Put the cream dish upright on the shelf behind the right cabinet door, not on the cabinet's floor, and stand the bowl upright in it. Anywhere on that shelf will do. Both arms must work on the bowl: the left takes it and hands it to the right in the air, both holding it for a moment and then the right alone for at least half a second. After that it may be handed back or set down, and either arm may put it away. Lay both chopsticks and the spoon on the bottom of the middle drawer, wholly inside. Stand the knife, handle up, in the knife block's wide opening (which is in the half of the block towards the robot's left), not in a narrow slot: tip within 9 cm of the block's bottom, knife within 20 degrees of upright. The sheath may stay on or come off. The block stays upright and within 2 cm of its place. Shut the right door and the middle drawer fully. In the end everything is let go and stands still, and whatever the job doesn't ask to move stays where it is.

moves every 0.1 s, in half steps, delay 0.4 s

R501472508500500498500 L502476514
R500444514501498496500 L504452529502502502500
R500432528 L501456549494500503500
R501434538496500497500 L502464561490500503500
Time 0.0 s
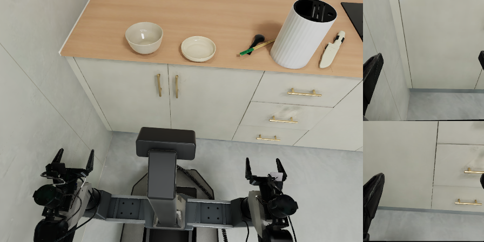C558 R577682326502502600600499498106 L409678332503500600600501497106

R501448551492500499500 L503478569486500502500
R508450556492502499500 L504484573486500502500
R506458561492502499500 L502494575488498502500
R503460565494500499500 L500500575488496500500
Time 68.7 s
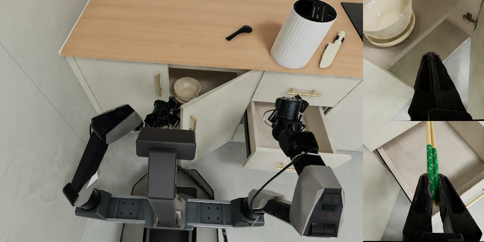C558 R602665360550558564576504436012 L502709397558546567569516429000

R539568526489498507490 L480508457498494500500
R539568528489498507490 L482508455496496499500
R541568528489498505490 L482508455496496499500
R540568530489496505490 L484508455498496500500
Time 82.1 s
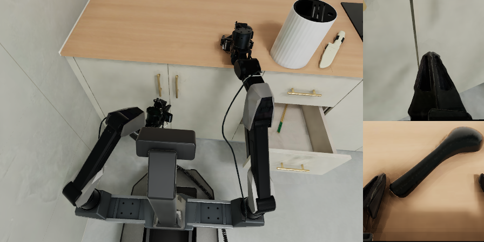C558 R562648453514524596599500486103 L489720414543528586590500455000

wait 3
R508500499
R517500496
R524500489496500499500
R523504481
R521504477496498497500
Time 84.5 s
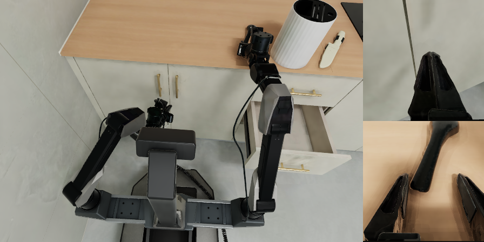C558 R574647444509528595600501491052 L490719413543527586589500455000

R501504496
R501504496
R501504496
R501506496
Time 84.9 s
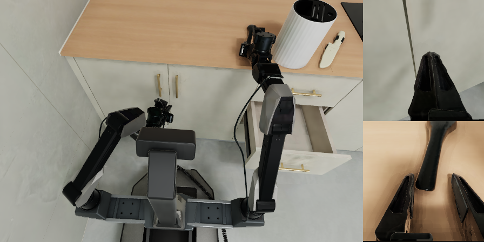C558 R576648444508530595600501491043 L490719413543527586589500455000

R500506498
R500504500
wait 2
R498498516504504501500
R496496532508508499500
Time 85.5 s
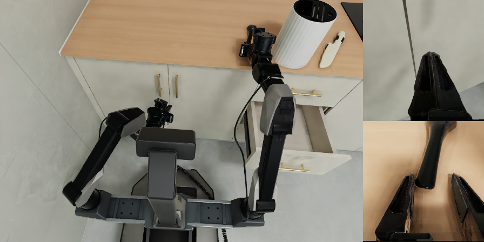C558 R576648443508530595600500491043 L490719413543527586589500455000

R494496527506506499500
R494496527506504501500
R500494528506506501500
R502494529506504501500
R500494518
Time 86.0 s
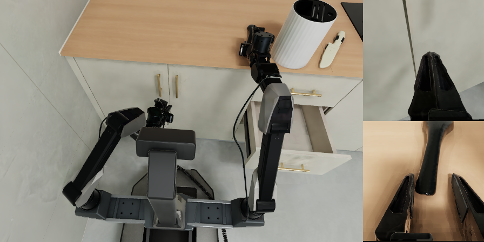C558 R577648446512529595599499488043 L490719413543527586589500455000

R500494514504502501500
R502494516
R501494518504504501500
R501494518506504501500
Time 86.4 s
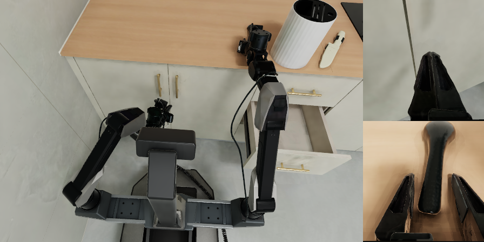C558 R577648450515526595599499485043 L490719413543527586589500455000

R501494518506504501500
R500494512
R497494508504500503486
R497494504502500502486
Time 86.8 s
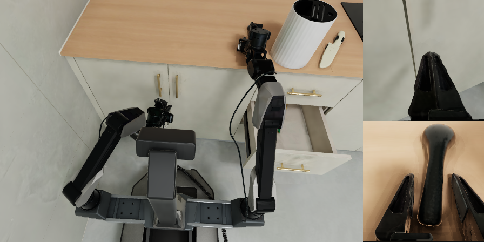C558 R577648452516525595599499483043 L490719413543527586589500455000

R498492502502500502492
R498492502
R498494502
R498492502
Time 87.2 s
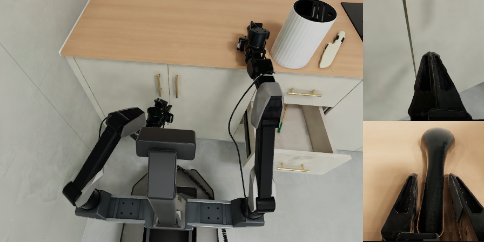C558 R578648454518524595598499482033 L490719413543527586589500455000

R498494500
R498494500502500500491
R500496500500500500491
hold
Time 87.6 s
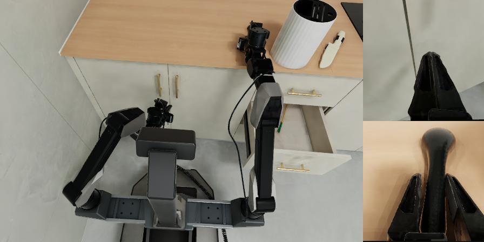C558 R578648454518524595598500482029 L490719413543527586589500455000

R500496500
hold
hold
R500502500500500500478
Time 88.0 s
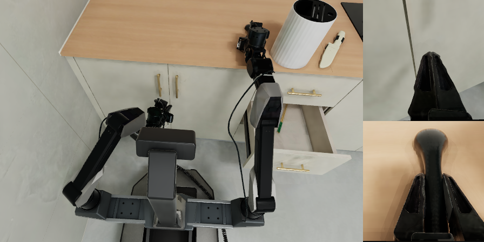C558 R578648454517524595598500482022 L490719413543527586589500455000

R500502500500500500478
R500502500500500500479
R500504500
R500506500
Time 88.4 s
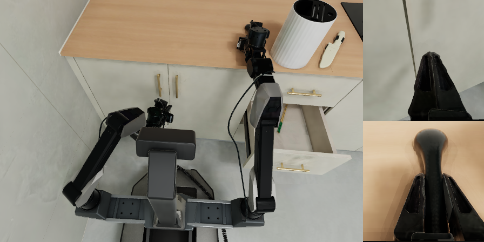C558 R578648455517524596598500482022 L490719413543527586589500455000

R500504500
hold
hold
hold
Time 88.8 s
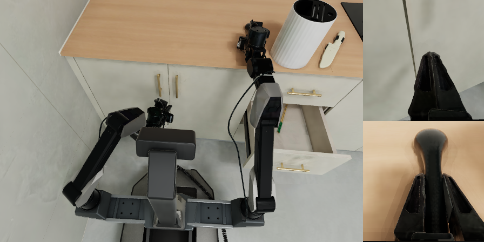C558 R578647455517523596598501482022 L490719413543527586589500455000

R498480486504500499490
R496460473510500497490
R494448455510500497490
R494448445508500497490
R495460433
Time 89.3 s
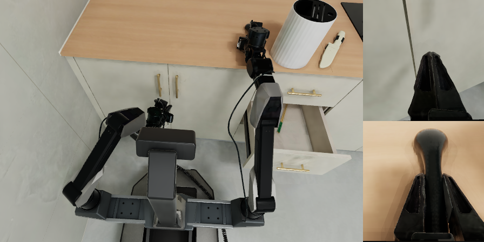C558 R577648454517523596598501482022 L490719413543527586589500455000

R496470425500500500490
R501476419496500501490
R503472418496500501490
R505476418
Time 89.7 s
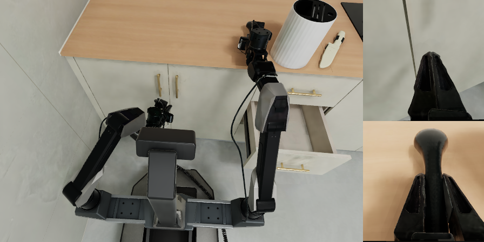C558 R576641447517518597598501482022 L490719413543527586589500455000

R505478418496502499490
R507484418494502501490
R507484418496500501490
R509488419494500501490
